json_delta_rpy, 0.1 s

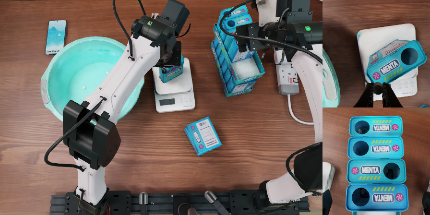R 449 -203 240, 57 16 -80, 27 -96 -1, 88. L 406 45 175, 29 -4 -96, -6 -100 2, 8. Camera 25 43 903, 30 1 -95, -1 -100 -2

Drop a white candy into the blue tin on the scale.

{"left": {"position": {"x": 4.8, "y": -5.6, "z": -1.6}, "rotation": {"roll": -0.2, "pitch": -0.7, "yaw": -0.7}, "grip": 0.00}}
